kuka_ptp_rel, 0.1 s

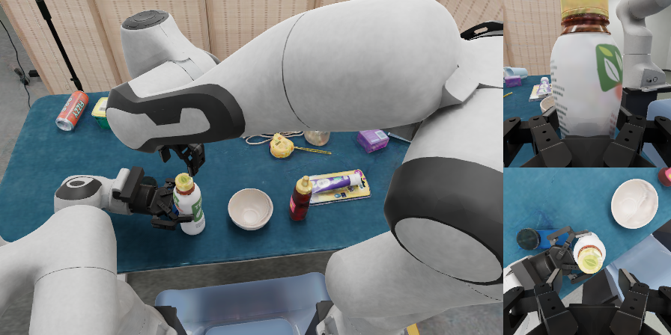R joints 8 -14 44 -134 12 123 34, 285 136 271, -1 1 -100, -57 -82 0, 66. L joints -78 -73 125 -150 1 123 83, 283 126 100, -18 -98 -2, -98 18 0, 56. Camera -200 0 871, 62 -3 -79, -4 -100 0

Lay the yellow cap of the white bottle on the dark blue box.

R: PTP_REL {A1 -0.05, A2 0.18, A3 0.05, A4 0.13, A5 -0.08, A6 -0.03, A7 0.11}
R: GRIP(66.4)
L: GRIP(16.9)
